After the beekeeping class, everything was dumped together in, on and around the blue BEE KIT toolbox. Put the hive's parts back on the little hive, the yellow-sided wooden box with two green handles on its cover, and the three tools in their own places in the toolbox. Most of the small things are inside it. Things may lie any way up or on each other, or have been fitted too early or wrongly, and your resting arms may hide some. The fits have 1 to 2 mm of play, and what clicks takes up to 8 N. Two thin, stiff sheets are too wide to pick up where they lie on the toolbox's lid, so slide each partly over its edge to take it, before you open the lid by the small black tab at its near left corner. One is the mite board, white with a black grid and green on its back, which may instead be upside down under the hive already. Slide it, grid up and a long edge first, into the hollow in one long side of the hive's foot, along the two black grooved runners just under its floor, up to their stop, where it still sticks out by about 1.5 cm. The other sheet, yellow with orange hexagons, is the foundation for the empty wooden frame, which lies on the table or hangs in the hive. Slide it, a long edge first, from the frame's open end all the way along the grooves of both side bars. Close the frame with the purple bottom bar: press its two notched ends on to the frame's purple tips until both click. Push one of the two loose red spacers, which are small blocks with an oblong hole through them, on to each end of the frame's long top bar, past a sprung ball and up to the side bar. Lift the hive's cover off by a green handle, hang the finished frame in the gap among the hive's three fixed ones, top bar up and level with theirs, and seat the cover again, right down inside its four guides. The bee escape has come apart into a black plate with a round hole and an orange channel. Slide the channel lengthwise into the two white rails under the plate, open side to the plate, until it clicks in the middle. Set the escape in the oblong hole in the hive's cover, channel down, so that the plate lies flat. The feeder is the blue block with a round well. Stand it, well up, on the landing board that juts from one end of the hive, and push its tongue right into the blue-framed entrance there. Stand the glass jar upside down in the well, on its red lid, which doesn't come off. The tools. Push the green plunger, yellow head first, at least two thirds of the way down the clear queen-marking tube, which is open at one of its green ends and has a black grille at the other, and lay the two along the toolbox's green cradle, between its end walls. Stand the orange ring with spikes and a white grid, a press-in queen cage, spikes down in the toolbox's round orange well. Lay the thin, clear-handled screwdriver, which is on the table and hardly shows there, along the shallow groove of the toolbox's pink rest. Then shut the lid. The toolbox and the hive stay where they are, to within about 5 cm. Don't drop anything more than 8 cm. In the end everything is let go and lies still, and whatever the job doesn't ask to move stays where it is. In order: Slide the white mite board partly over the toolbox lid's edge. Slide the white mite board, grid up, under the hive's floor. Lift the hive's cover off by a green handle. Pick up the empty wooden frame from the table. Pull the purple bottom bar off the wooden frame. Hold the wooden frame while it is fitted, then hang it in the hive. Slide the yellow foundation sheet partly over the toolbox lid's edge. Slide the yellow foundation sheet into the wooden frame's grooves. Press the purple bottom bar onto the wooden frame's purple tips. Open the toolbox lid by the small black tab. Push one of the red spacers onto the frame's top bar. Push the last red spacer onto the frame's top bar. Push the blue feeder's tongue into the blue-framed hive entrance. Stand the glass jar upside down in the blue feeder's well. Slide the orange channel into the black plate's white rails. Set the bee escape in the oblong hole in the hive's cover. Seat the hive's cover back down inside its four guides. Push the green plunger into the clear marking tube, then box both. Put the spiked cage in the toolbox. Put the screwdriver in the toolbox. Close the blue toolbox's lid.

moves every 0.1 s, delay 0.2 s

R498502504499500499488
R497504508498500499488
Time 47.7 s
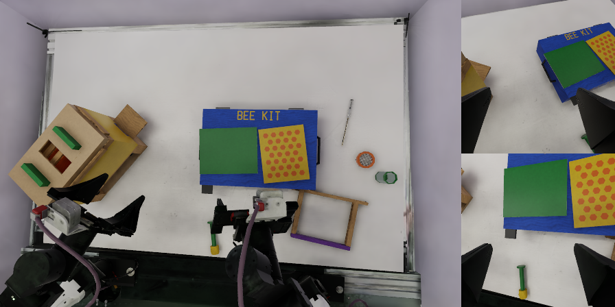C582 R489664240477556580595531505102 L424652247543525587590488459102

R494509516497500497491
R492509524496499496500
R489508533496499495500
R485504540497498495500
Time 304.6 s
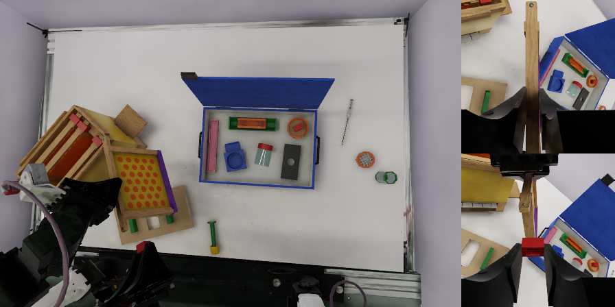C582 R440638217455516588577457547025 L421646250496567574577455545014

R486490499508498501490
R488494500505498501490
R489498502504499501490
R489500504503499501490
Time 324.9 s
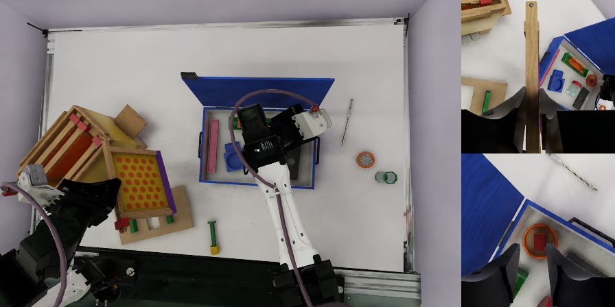C582 R523696286565563543546512412033 L421645250497567574578455544014

R507519498496502498500
R506520497496502498500
R507520496496501498500
R507520496496501498500
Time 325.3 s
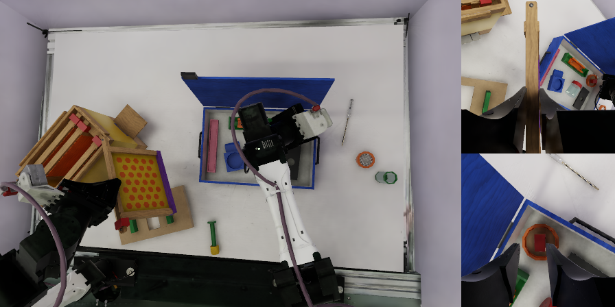C582 R523698286565563542546512412033 L421645250497567574578455544014

R507518495496501498500
R507515496496501498500
R507514495496501498500
R507515495495501498500
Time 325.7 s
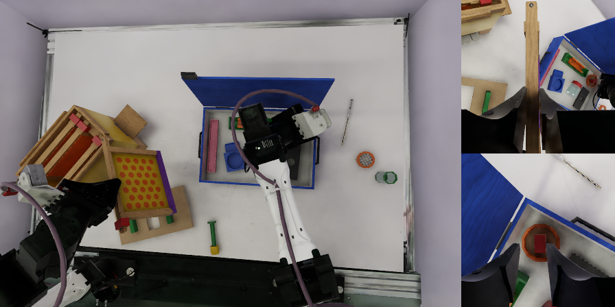C582 R523699286565563542545512412033 L421645250497567574578455544014

R507515494495501498500
R508514494495501498500
R507514495495501498500
R505509496497501498500
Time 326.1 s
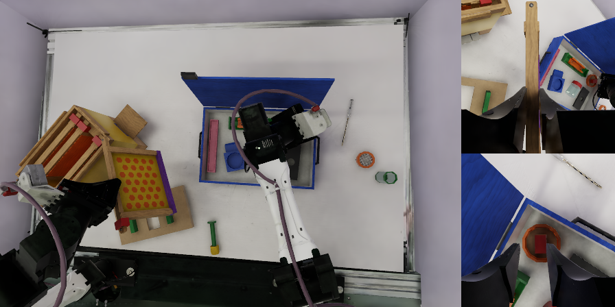C582 R523699287565563542545512412033 L421645250497567574578455544014

R502504498
hold
hold
R500498499
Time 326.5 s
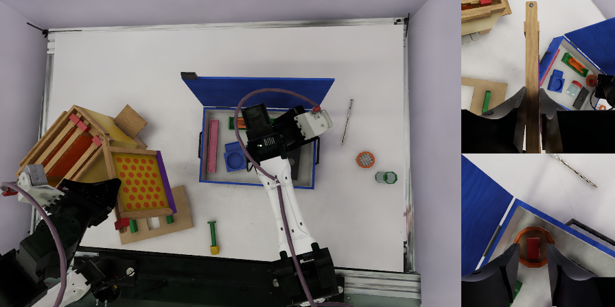C582 R525703285566564539545508411033 L421645250497567574578455544014

R500498499
hold
R501498500
R502498500
R502498500
R501498500
hold
R500501500500499499500
R500503500
R499506501500498500500
R499508502
R498506504
R497506505502498500500
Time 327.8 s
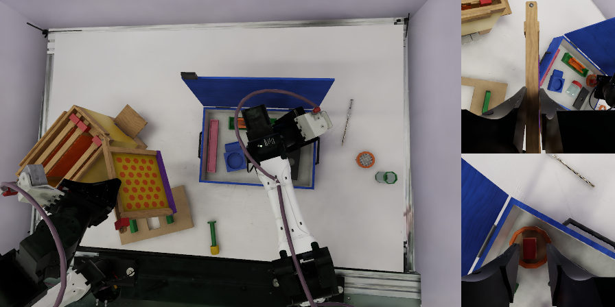C582 R525705284567564538545507411033 L421645250497567574578455544014

R497507506502497500500
R498509506
R498506505
R498503506
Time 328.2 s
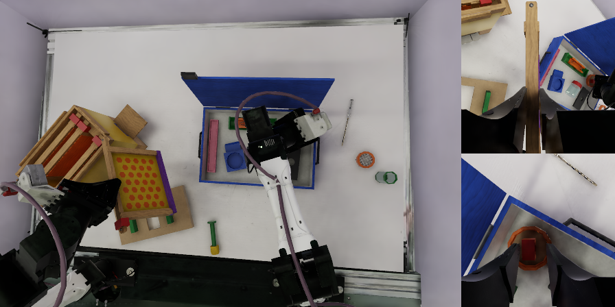C582 R525707284567564539545507411033 L421645250497567574578455544014

R498503505
R498503504
R498503504
R498503503
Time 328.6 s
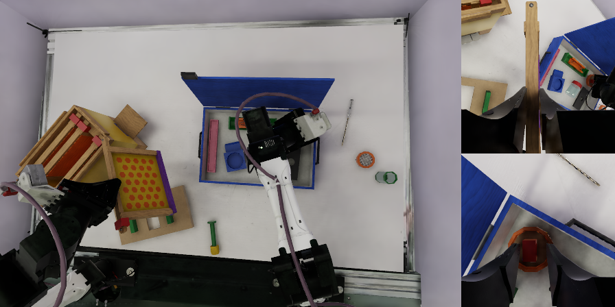C582 R525707285566563540546508411033 L421645250497567574578455544014

R499503503
R499503502
R499502501
hold
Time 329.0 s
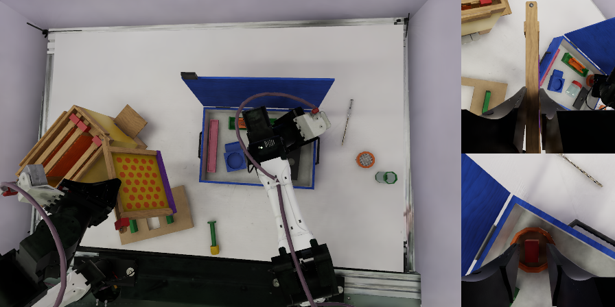C582 R525707285566563541546509412033 L421645250497567574578455544014

hold
hold
hold
R500500500500500501468
R500500500500500501468
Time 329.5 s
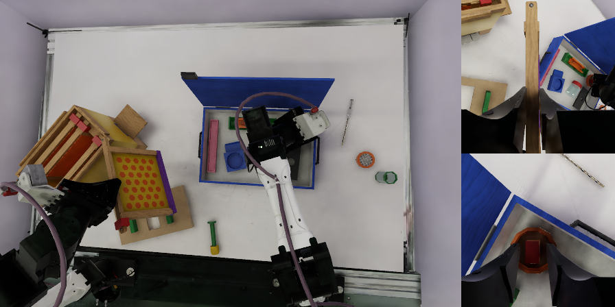C582 R525708286566563541547508412033 L421645250497567574578455544014

R500496500500500501480
R499492499500500501486
R499483499500500501486
R499475499500500501486
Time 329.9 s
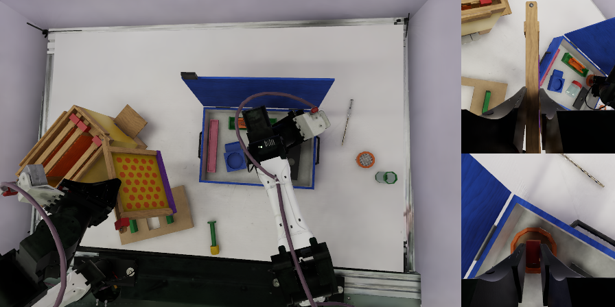C582 R525708286566563541547508412015 L421645250497567574578455544014

R499463500
R499453501
R499459499
R500469497
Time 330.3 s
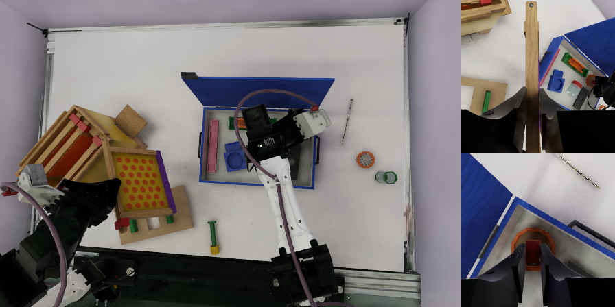C582 R525704286566563540547507412015 L421645250497567574578455544014

R501478495
R501481496
R500480499503500502490
R499480500503500502490
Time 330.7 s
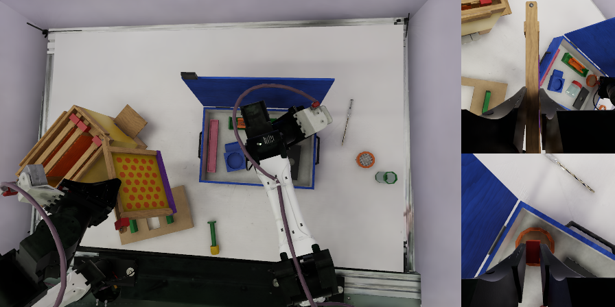C582 R525701286567564539547505412015 L421645250497567574578455544014

R499481501503500502490
R498485501503500502490
R499493500
hold
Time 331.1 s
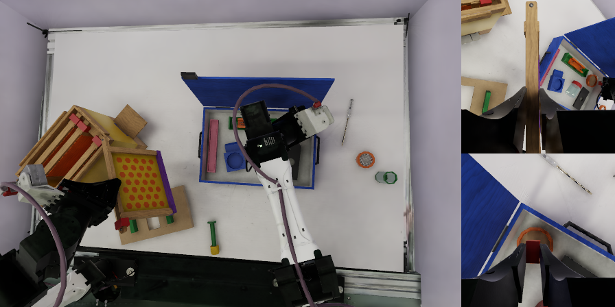C582 R525696286566563540547507412015 L421645250497567574578455544014

R499504500
R499505500
R499504501
R500504501
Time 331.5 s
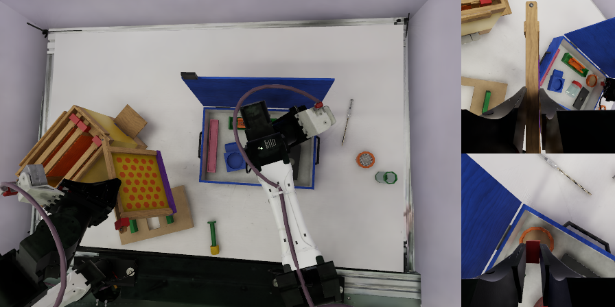C582 R525694285566563541547508412015 L421645250497567574578455544014

R500504501
R500504501
R500504501
R500504501
R500503501
R502500498
R505496495
R510489490499502500490
R513482484
R522478475499504500490
R528474468499505500490
R534481460499506500490
R536491457498506499490
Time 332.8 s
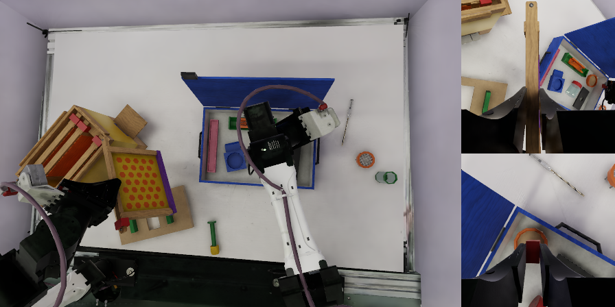C582 R527692283566564539545507411015 L421645250497567574578455544014

R531499460497505499490
R529504464498504500490
R529506466499504500490
R531509464499505500490
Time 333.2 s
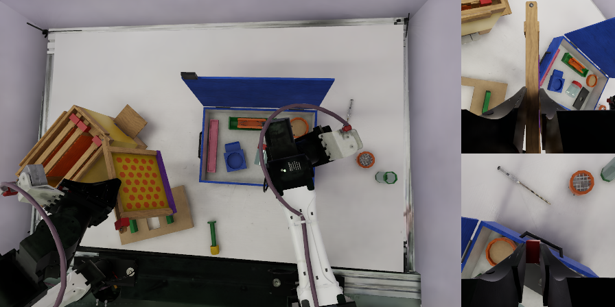C582 R536689272569564534540506408015 L421645250497567574578455544014

R522504476500503500490
R521504478501503500490
R522507477501502500490
R527511470500503500490
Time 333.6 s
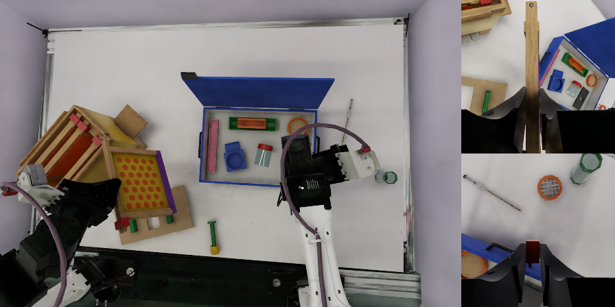C582 R546692261571565528534503406015 L421645250497567574578455544014

R530512468500504500490
R528514472501503500490
R520513480
R517518483500501500490
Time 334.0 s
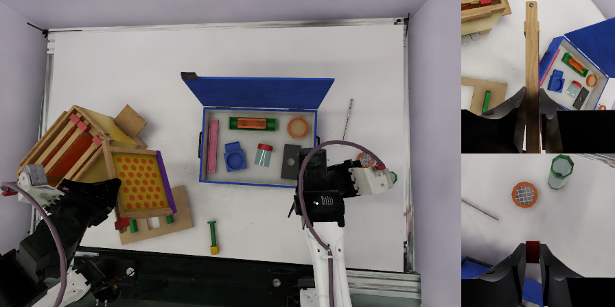C582 R553695251572566523529502404015 L421645250497567574578455544014

R515521486
R515526486501501500490
R514526487
R509516495
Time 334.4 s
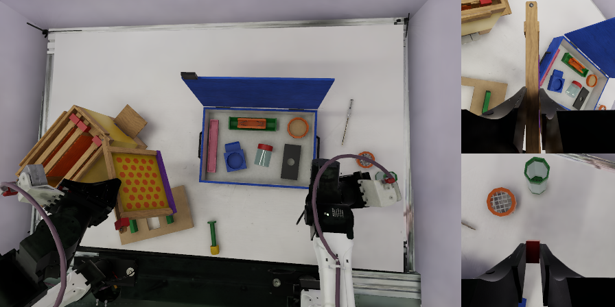C582 R559702244572566520526500403015 L421645250497567574578455544014

R506513499503499499490
R505511500503499499490
R505510498
R505512497
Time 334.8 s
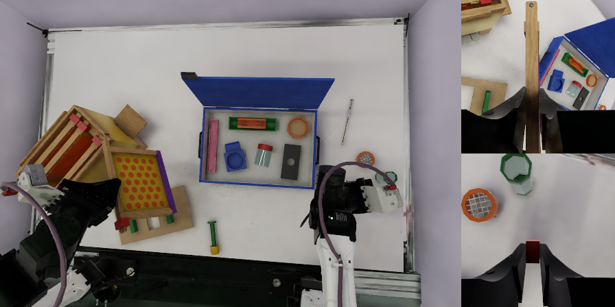C582 R562708241572567518525500403015 L421645250497567574578455544014

R504511497
R503511498
R502511499
R501512499
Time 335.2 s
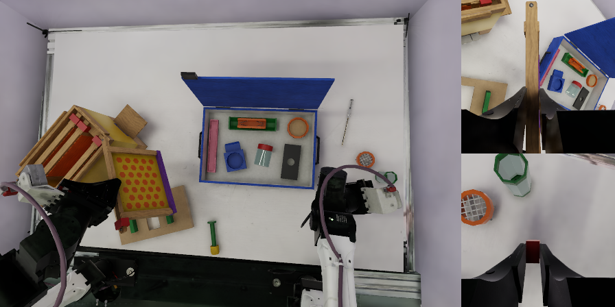C582 R563711241573566519525501403015 L421645250497567574578455544014

R501510499
R501511498
R501511497
R501510496
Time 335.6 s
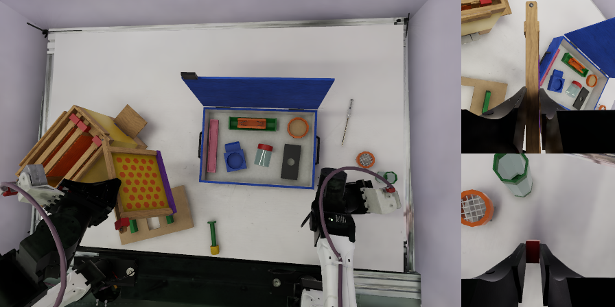C582 R563712241573565520525503403015 L421645250497567574578455544014

R501509496
R501508496
R501507496
R501507496
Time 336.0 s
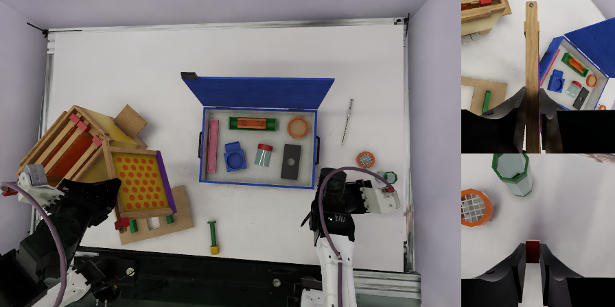C582 R563713241573565521525503403015 L421645250497567574578455544014

R501507496
R500506496
R500504498
hold
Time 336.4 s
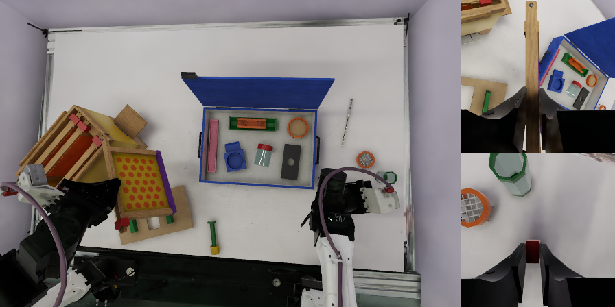C582 R563714240573566520525502403015 L421645250497567574578455544014

hold
hold
hold
hold
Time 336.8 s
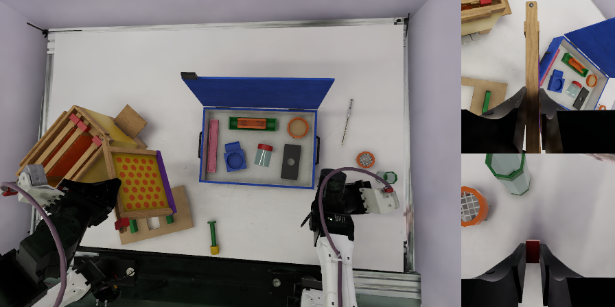C582 R563715240573566520525502403015 L421645250497567574578455544014

R500503499
R500505499
R500508500500501500490
R500509500
R500506502
R500503502
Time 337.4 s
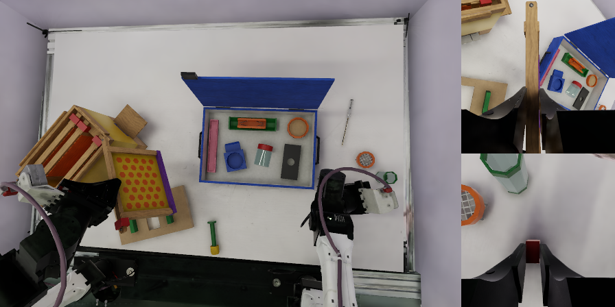C582 R563716240573566520525501403015 L421645250497567574578455544014

R500500503
R500499502
hold
hold
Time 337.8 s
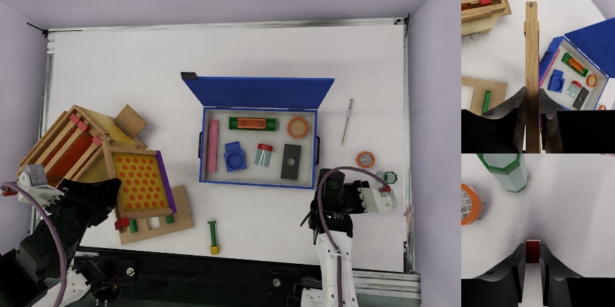C582 R563718240573566519525500403015 L421645250497567574578455544014

hold
R500499500501501500526
R500499500501501500526
R500499500501501500524
hold
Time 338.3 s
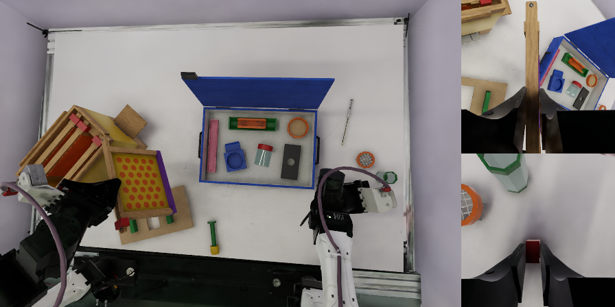C582 R563718240573566520525501403027 L421645250497567574578455544014

hold
hold
hold
R500496500
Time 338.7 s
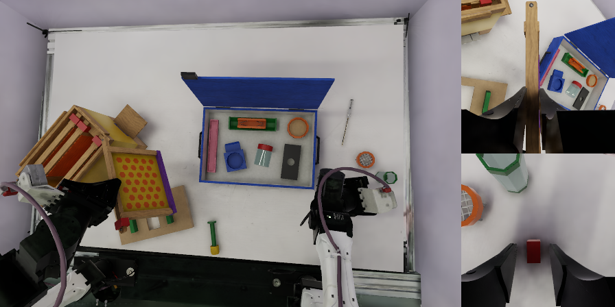C582 R563718240573566520524502403040 L421645250497567574578455544014

R500492501
R500486501
R501480501
R501470502
R501462503
R501469503
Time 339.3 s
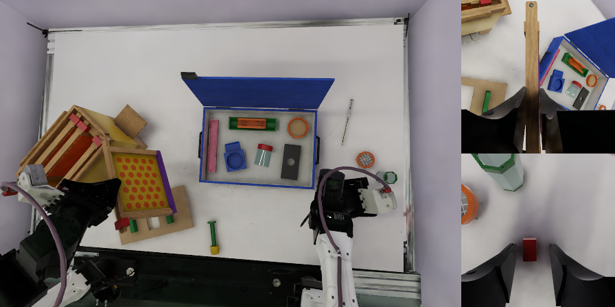C582 R563717239572567518524500403040 L421645250497567574578455544014

R501479501
R501489499
R500492500
R500492502
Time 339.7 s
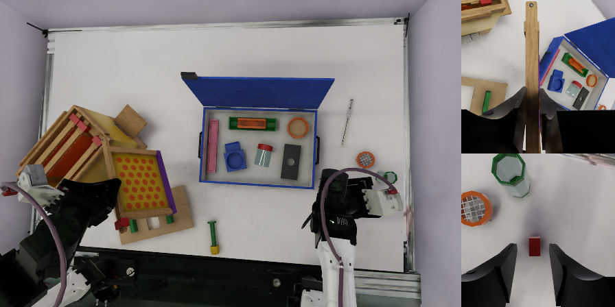C582 R563711240573566519524502403040 L421645250497567574578455544014

R501491503
R501491504
R501493503
R500495502
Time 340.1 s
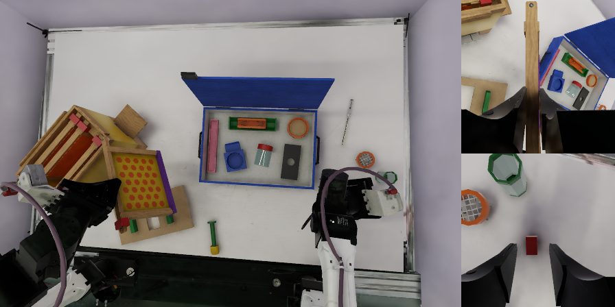C582 R563710239573566518524501403040 L421645250497567574578455544014

hold
hold
hold
hold
